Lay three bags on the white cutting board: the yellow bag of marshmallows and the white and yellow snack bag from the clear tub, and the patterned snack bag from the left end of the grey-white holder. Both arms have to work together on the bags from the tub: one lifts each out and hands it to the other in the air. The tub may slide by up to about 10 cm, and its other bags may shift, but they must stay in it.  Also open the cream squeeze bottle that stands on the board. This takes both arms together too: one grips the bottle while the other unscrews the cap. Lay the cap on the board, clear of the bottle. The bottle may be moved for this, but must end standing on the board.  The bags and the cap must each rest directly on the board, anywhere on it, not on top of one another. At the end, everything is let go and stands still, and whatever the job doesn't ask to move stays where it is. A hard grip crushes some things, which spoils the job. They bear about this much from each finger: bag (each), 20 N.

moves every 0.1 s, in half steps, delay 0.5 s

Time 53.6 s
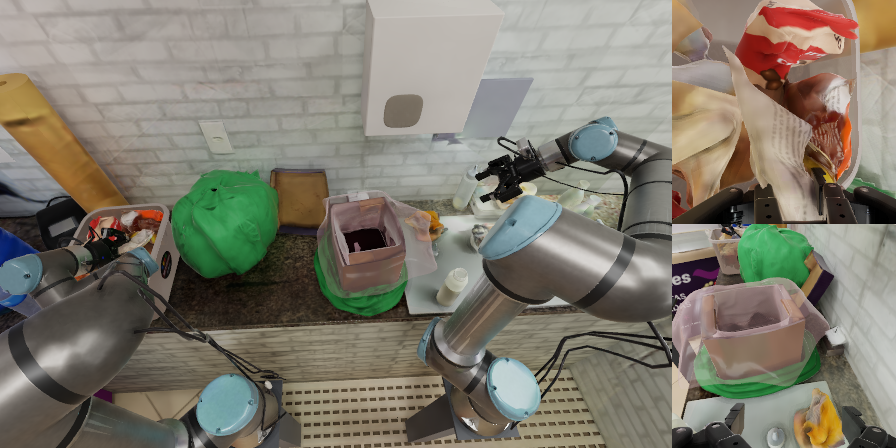C552 R601664412430570510514500599087 L342687382505573568502432573033

L502434488478496503500
L502462494488498502500
L500480498494498502500
L500490500
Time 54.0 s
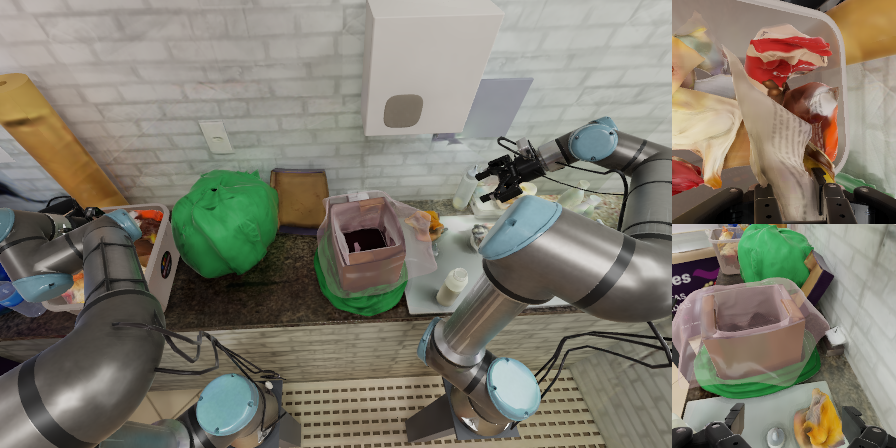C552 R601664412430570510514500599087 L341669379502586551501449586033

L500494502
hold
hold
hold
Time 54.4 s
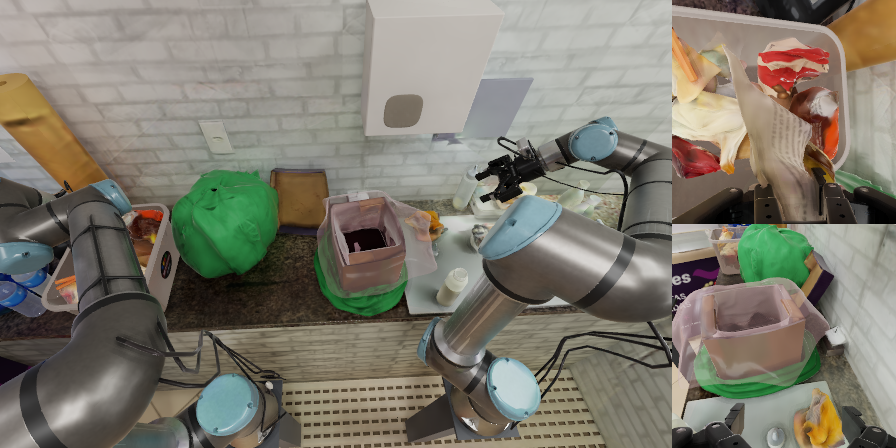C552 R601664412430570510514500599087 L341662378500590543500457590033

hold
hold
hold
R464496489500498500500 L528496495496500498500
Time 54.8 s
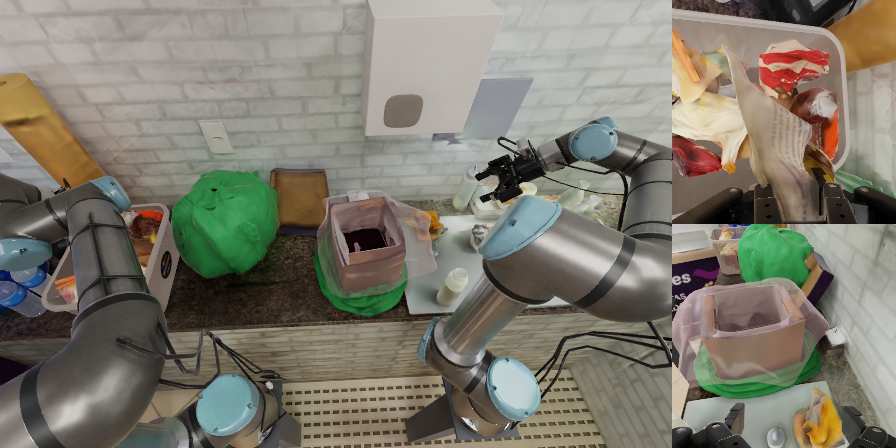C552 R601664412430570510514500599087 L341661378500591542499458591033

R427492479500496502500 L556492492492500496500
R377486464500492504500 L607482484484500491500
R339482454500490506500 L645476477478500489500
R314480448498490508500 L677470474474498487500
R300478443498490510500 L695468471473498485500
R294476439498488510500 L705472473473498485500
R290476439498488510500 L711474475473498483500
R290476437498488510500 L713482481473498483500
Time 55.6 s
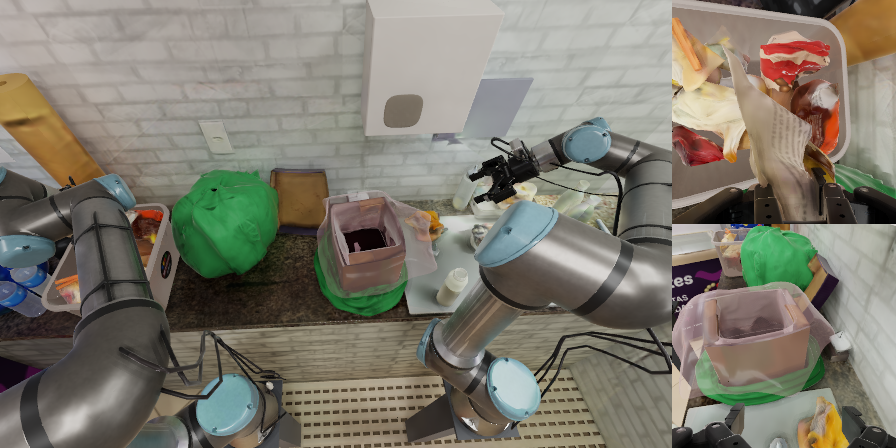C552 R592663409429570508512501599087 L350659377501592539499461592033

R288476437498488510500 L715488487475500483500
R288476437500488510500 L716496493477500483500
R288476437500488510500 L716502497479500483500
R288476437500488510500 L716508503481500483500
